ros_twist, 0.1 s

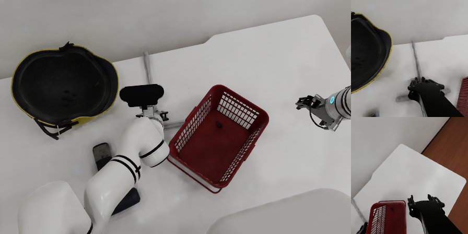R 295 -319 172, 26 -15 -95, -78 -62 -12, 61. L 463 48 16, 53 -9 -85, -15 -99 1, 22. Camera 123 71 821, 36 -10 -93, -27 -96 0

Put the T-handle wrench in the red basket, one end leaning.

right_twist: {linear: {x: 0.000, y: 0.000, z: 0.000}, angular: {x: 0.00, y: 0.00, z: 0.00}}
right_gripper: {position: 0.062}
left_twist: {linear: {x: 0.000, y: 0.000, z: -0.007}, angular: {x: 0.00, y: -0.02, z: -0.01}}
left_gripper: {position: 0.000}
